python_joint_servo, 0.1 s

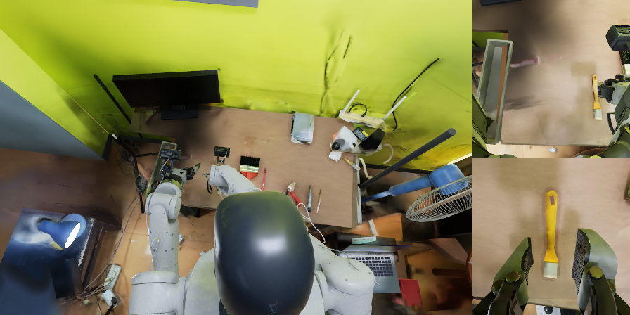R joints -45 -107 43 -46 -58 51 53, 467 89 68, 33 5 -94, -11 -99 -9, 38. L joints 89 -85 -92 -126 78 -7 -63, 458 233 284, 81 -14 -57, -16 -99 2, 121. Camera 79 26 1359, 34 0 -94, -4 -100 -1
right.servo_j([-0.789, -1.862, 0.755, -0.806, -1.016, 0.893, 0.932])
right.gripper.move(0.038)
left.servo_j([1.555, -1.483, -1.612, -2.207, 1.358, -0.116, -1.099])
left.gripper.move(0.121)

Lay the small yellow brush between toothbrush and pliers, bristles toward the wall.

right.servo_j([-0.795, -1.882, 0.784, -0.790, -1.040, 0.884, 0.940])
right.gripper.move(0.039)
